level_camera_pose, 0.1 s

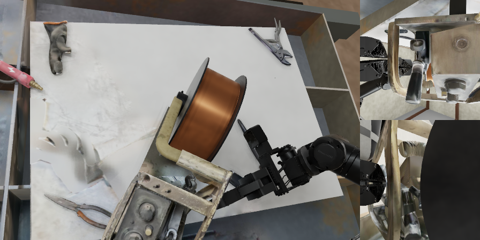R 235 664 92, -91 5 -42, 5 100 2, 0. L 196 683 -43, 44 6 89, 1 -100 6, 0. Camera 850, 24 89 39, 97 -26 0
R559666273409505458505600502000 L549671239544506589501400506000

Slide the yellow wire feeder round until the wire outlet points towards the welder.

L550671243544506590502400505000
